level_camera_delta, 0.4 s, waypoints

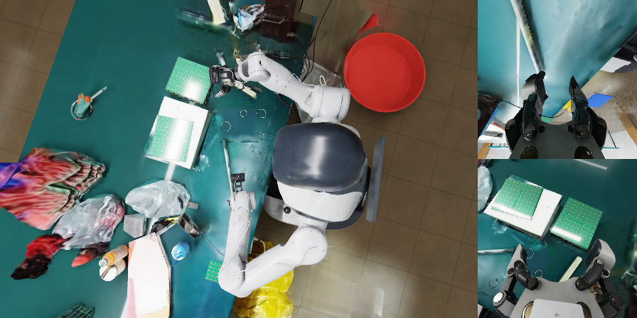R -121 1255 439, -80 60 -8, -11 -2 99, 121. L 14 1433 -89, -1 100 3, 99 0 11, 42. Camera 1505, 0 100 7, 100 0 0

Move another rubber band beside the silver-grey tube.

L462516399510494501499
